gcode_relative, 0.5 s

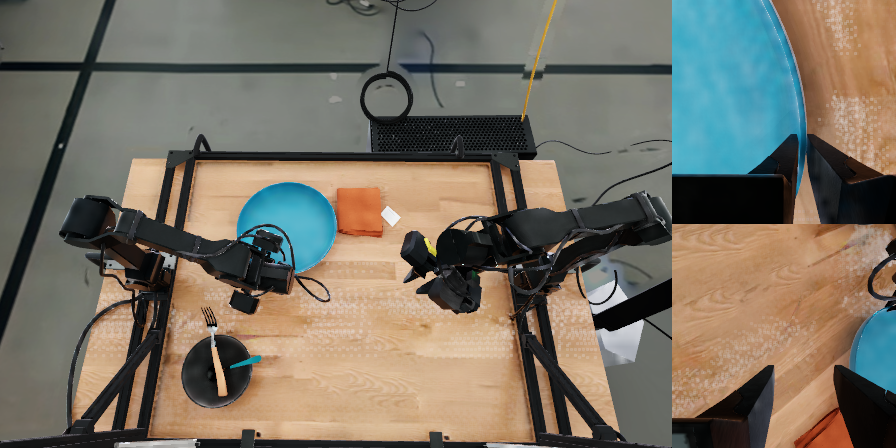R -63 -141 235, -12 59 -80, 46 75 48, 32. L 18 189 65, 34 -9 -94, -87 34 -35, 4. Camera -289 10 1029, 41 1 -91, 1 -100 0

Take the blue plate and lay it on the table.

T1 G91 G1 X0.0 Y0.0 Z0.0 A0.0 B0.0 C0.0 S32.5
T2 G91 G1 X7.2 Y6.5 Z-3.7 A-0.6 B-0.7 C2.6 S0.0
